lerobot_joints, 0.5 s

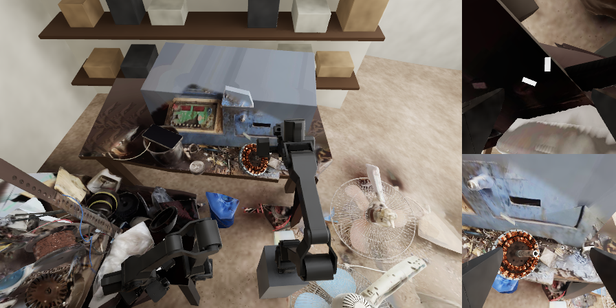R joints 0 69 73 -44 0 0, 348 -151 279, 77 0 -64, 0 -100 -1, 86. L joints 102 74 31 -42 9 -118, -12 339 3, 13 12 -98, -64 77 1, 86. Camera -174 36 981, 57 -1 -82, -6 -100 -3
{"right_j1.pos": -0.4, "right_j2.pos": 68.9, "right_j3.pos": 73.1, "right_j4.pos": -44.1, "right_j5.pos": -0.4, "right_j6.pos": 0.0, "right_grip.pos": 100, "left_j1.pos": 101.9, "left_j2.pos": 73.6, "left_j3.pos": 30.6, "left_j4.pos": -41.7, "left_j5.pos": 8.7, "left_j6.pos": -118.5, "left_grip.pos": 100}

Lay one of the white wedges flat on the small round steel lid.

{"right_j1.pos": -0.4, "right_j2.pos": 68.9, "right_j3.pos": 73.1, "right_j4.pos": -44.1, "right_j5.pos": -0.4, "right_j6.pos": 0.0, "right_grip.pos": 100, "left_j1.pos": 103.6, "left_j2.pos": 82.8, "left_j3.pos": 24.2, "left_j4.pos": -26.3, "left_j5.pos": 8.7, "left_j6.pos": -117.7, "left_grip.pos": 100}
